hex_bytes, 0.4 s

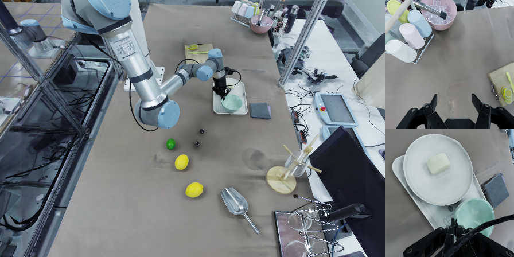R 198 946 898, 26 95 -17, 79 -31 -54, 4. L 218 778 1874, 7 99 -13, -28 -11 -95, 88. Camera 1005, 0 82 57, 100 0 0

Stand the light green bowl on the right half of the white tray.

7FE7F97FF800800800C5F800800800800800800000
